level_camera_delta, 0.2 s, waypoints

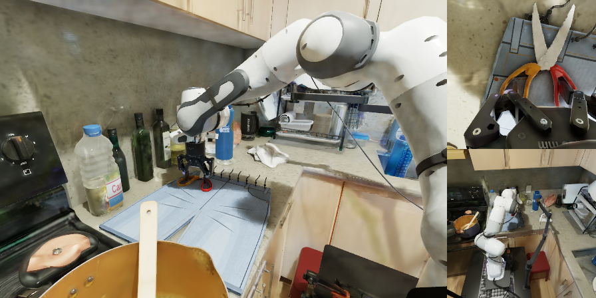R -101 405 748, 0 100 0, 96 1 -27, 71. Camera 432, 0 34 94, 100 -1 0

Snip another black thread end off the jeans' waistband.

R501500498500500499501
